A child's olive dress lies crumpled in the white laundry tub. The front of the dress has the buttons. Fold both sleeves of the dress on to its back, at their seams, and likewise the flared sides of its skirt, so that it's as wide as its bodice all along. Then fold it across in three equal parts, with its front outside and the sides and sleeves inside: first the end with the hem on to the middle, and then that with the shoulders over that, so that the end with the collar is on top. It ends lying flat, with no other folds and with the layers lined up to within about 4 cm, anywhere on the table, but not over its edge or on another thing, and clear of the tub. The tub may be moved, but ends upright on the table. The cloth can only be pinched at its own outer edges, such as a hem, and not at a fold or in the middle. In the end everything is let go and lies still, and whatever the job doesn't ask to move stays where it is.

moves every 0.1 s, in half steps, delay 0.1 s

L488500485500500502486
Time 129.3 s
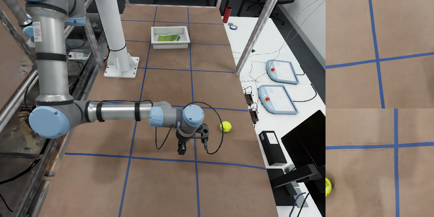C555 R525705333492599507493506400088 L557690723511599497481499402087

L475502473500500502486
L445504436501498506471
L417508405503496508471
L392510375503496512464
L375510355503496512471
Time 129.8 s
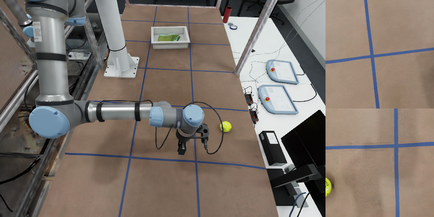C555 R525705333492599507493506400088 L550691714509600498482499402066

L364510344504494514468
L357510339504494514475
L355510335503494512483
L355510333501494512490
L353510333501494508495
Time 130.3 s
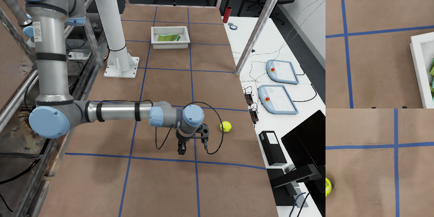C555 R525705333492599507493506400088 L527693688501600500485500401033

L354510331501496506500
L354508331500496502500
L354508331500496502500
L357508337500496500500
L362508340500494500500
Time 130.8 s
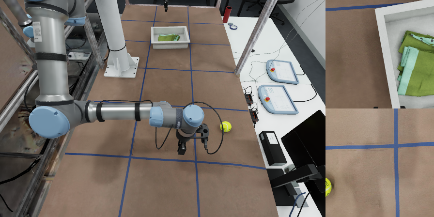C555 R525705333492599507493506400088 L508695665500600501487500401034

L383506366
L406504392
L436500427
L461500456
L479498476
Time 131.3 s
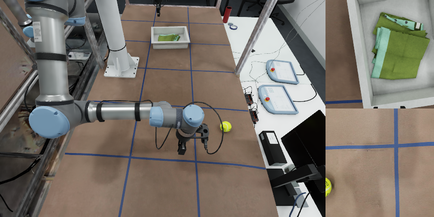C555 R525705333492599507493506400088 L493695648500600501490501401034

L489498487
L495498494
L498500496
hold
hold
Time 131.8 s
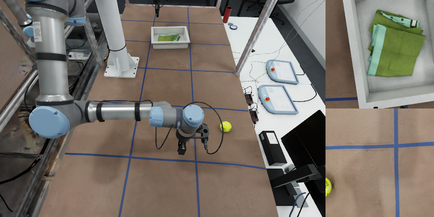C555 R525705333492599507493506400088 L492695647500600500490500401034

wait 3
L500506502500492500500
L502512504500482502500
L505528508502460502500
L507546509504440504500
L509560511507420505500
L511570511509406505500
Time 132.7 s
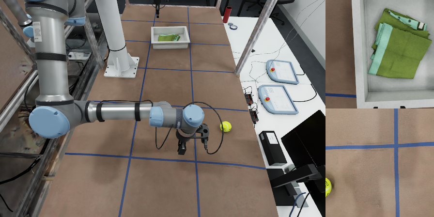C555 R525705333492599507493506400088 L492699648499600501508501400034

L511576513509398507500
L511580513509392507500
L511582513509390507500
L511584513509388507500
L513584513509388507500
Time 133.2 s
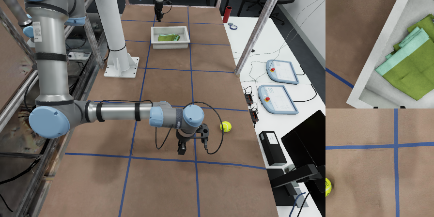C555 R525705333492599507493506400088 L494712650493600504563507423034

L513584513509388507500
L511580513509392507500
L511576513509396507500
L509564511509414505500
L509552509507432505500
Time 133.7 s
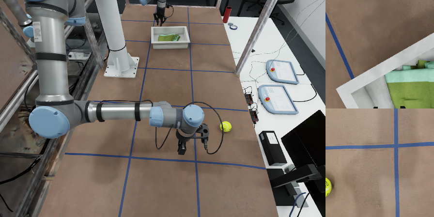C555 R525705333492599507493506400088 L495723652488599503594512467034

L507534505504454504500
L504522504502472502500
L504512502502486502500
L504506500500492500500
L504502500
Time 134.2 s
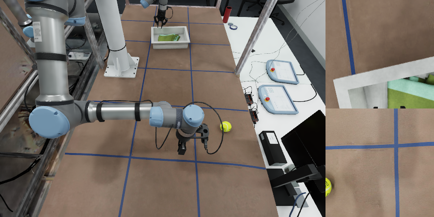C555 R525705333492599507493506400088 L496726652486599502597514481034

hold
hold
hold
hold
hold
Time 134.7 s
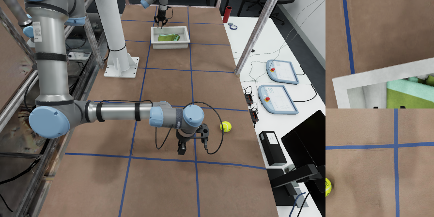C555 R525705333492599507493506400088 L496726652486599502598514483034

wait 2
L498510500
L498518500
L498540500
L496562500
L494580501500500500493
L494592501500500500493
L494588501500500500492
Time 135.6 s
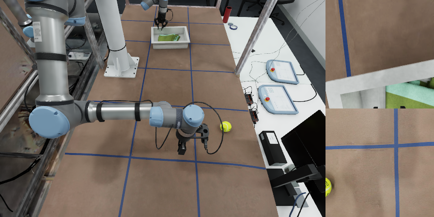C555 R525705333492599507493506400088 L496734652486599502598514483034

L494582501
L494562501500500500495
L496546500
L496530498
L496518498
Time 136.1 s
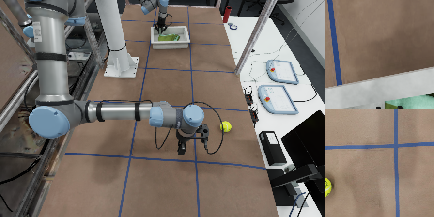C555 R525705333492599507493506400088 L496744653487599502598514483026

L498510498
L498506500
hold
hold
hold
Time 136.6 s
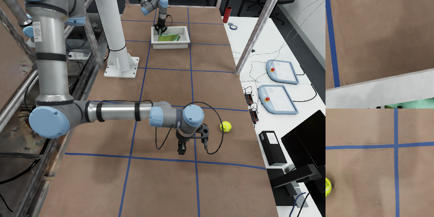C555 R525705333492599507493506400088 L496745652487599502598514483026

hold
L500500500
L500502500
L500504500
L500506500
L500506500
L500506500
L500508500
L500508498
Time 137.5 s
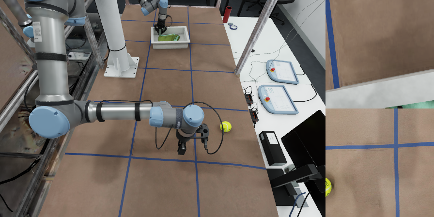C555 R525705333492599507493506400088 L495747652487599502598514483026

L500508498
L500508500
L500506500
L502506500
L500508500
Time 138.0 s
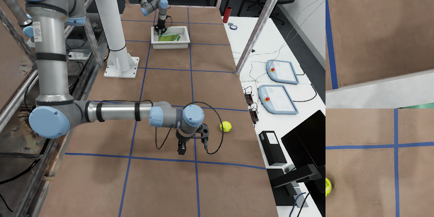C555 R525705333492599507493506400088 L495748652487599502598514483026

L500500500
L500500500
hold
hold
L500500500
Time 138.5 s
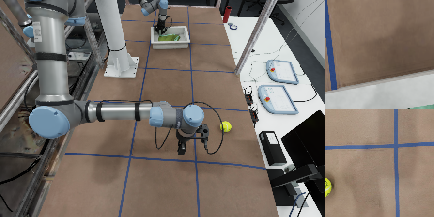C555 R525705333492599507493506400088 L495748652487599502598514483026

L500502500
hold
L500504500500500500474
L500504500500500500474
L500502500500500500474
hold
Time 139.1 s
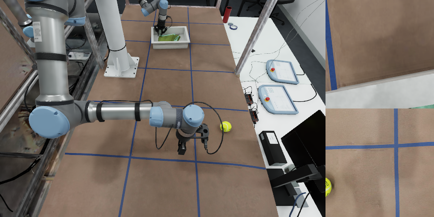C555 R525705333492599507493506400088 L496748652487599502598513482016

L498502502500500500482
L500502502500500500485
L500502502500500500488
L500502502500500500488
L500502502500500500488
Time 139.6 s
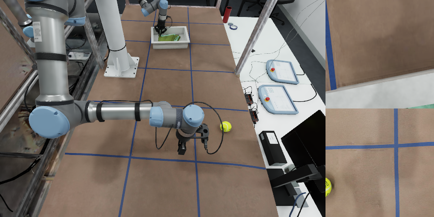C555 R525705333492599507493506400088 L496748652487599502598513482012

hold
hold
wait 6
L500492500502500500490
L502484500504500498490
L504466498508500495490
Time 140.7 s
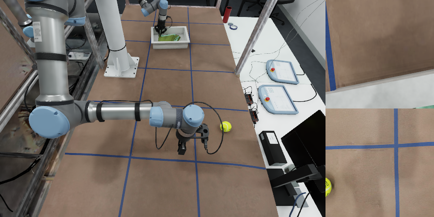C555 R525705333492599507493506400088 L496748652487599502598513483012

L508450495509500493490
L511430491511502491490
L515414488513504489490
L523394485517508486490
L528376481520510484490
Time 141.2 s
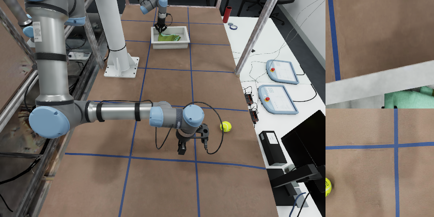C555 R525705333492599507493506400088 L497740651491599508598510482012

L536356476522516481490
L541340469526522479490
L550322460528528477490
L555308456530534477490
L561300451532540476490
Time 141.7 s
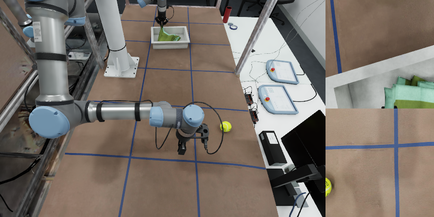C555 R525705333492599507493506400088 L503717647503598521596503473012

L565294449532546476490
L568292446530554479490
L572290444528560479490
L574290441526566479490
L574290441524572481490
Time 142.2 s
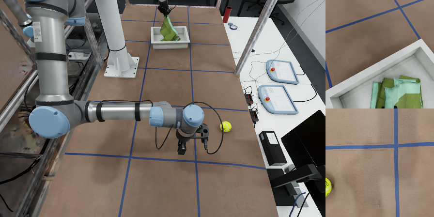C555 R525705333492599507493506400088 L513687638521592532586498448012

L572290442522576481490
L570288442520578482490
L570288442516580482490
L568288442514582482490
L568290440512582483490
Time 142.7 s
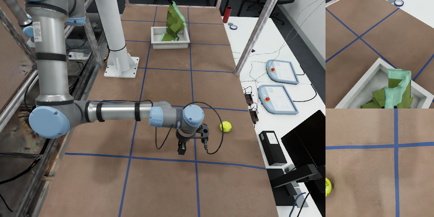C555 R525705333492599507493506400088 L525653628544586527555499416012

L568290440508584483490
L571292436506582485490
L573294434506582485490
L576296427504582485490
L580300425504580485490
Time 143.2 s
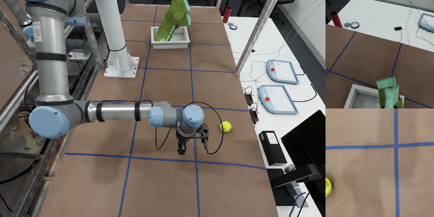C555 R525705333492599507493506400088 L535626619557582510519499402012

L585312418502578486490
L589326414500574486490
L597350409501570488490
L602370404499566490490
L609400397499560490490
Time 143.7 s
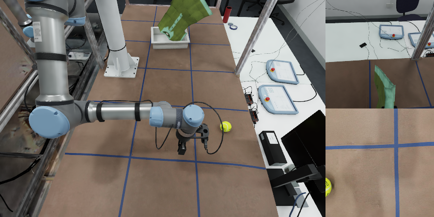C555 R525705333492599507493506400088 L550599605561578485477499403012

L615422393499556492490
L615448395499550494490
L613468395499546494490
L606490402500538496490
L600504406500534496490
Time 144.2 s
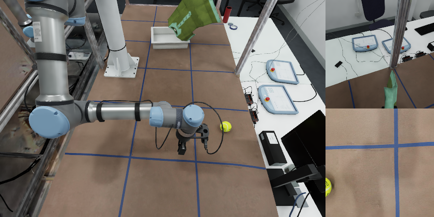C555 R525705333492599507493506400088 L568592589557576470453500412012

L591522415500526498490
L582534422500522498490
L569540432500518498490
L560540439500514498490
L547534453500510500490
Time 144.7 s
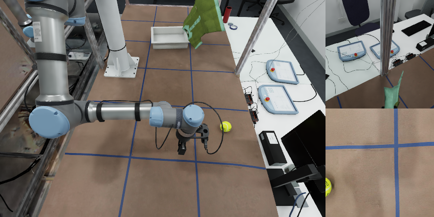C555 R525705333492599507493506400088 L580597578554575463444500417012

L538528462500508500490
L523518473
L514510482
L507504489
L501500494
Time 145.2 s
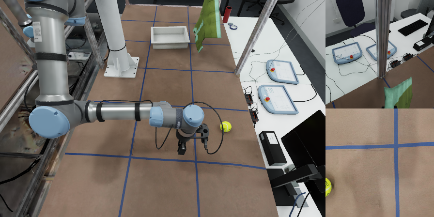C555 R525705333492599507493506400088 L584600575553576462442500418012

L499500494
L498498496
L498498496
hold
hold
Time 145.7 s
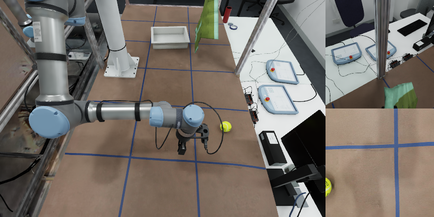C555 R525705333492599507493506400088 L584600574553576462442500419012

hold
hold
hold
hold
hold
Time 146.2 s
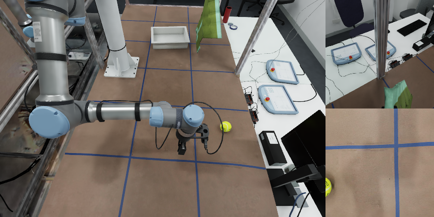C555 R525705333492599507493506400088 L584600574553575462442500419012

hold
hold
hold
hold
hold
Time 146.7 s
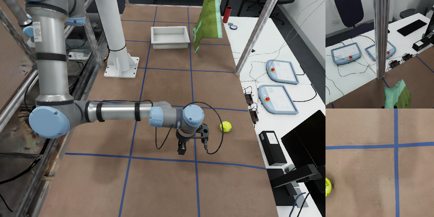C555 R525705333492599507493506400088 L584600574553575462442500419012

hold
hold
hold
hold
hold
